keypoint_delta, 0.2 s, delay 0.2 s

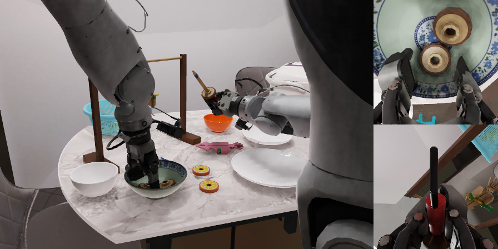R 67 242 967, -70 1 72, -53 67 -52, 7. L -93 366 654, 12 99 11, 66 0 -75, 52. Camera 407, 0 32 95, 100 0 0

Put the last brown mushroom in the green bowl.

R500500500496505496504495504 L500493500504500494498500501
